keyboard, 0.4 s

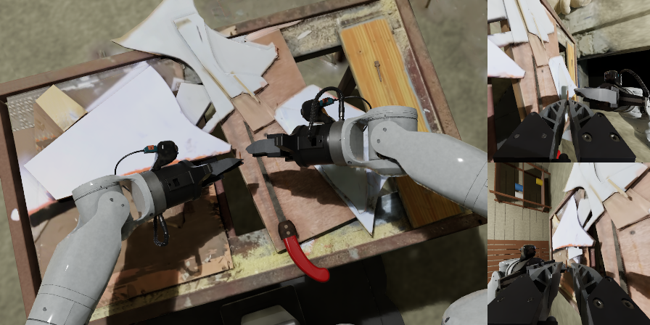R 22 949 218, -85 52 6, 53 85 7, 17. L -13 961 199, 84 39 39, 40 -91 5, 2. Camera 1100, 0 98 21, 100 0 0

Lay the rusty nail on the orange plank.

L> d6 r1 w4 x2
